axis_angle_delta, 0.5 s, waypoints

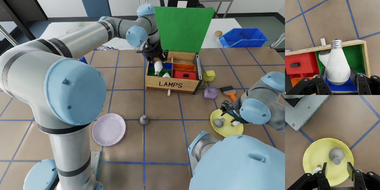R 280 -447 107, 0 0 -100, 70 71 0, 50. L 585 -85 208, -6 -26 -96, 31 91 -26, 55. Camera 1 -5 750, 55 3 -83, 1 -100 -2

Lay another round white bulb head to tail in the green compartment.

right position: 0.0 0.0 0.0; rotation: 0.03 -0.16 -0.99 0.1; gripper: 5.0
left position: 2.4 -2.3 -0.4; rotation: -0.17 0.18 0.97 7.2; gripper: 1.5
